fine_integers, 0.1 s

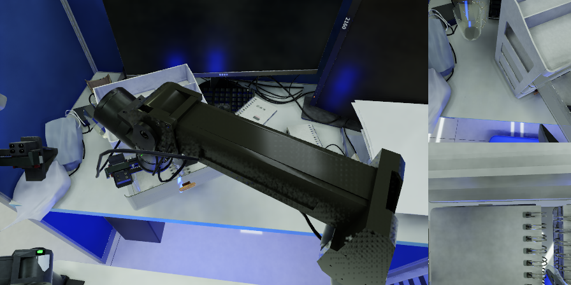R 225 100 183, 30 28 -91, 52 -85 -9, 87. L 157 275 295, 72 0 -70, 8 -99 9, 88. Camera -37 -57 616, 62 7 -78, 12 -99 0
22454,10044,18251,-27968,-7555,-5516,8735,15735,27521,29537,28439,1618,12035,8809

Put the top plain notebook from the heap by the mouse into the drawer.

22454,10044,18251,-27968,-7555,-5516,8860,15717,27514,29517,28426,1617,12024,8856
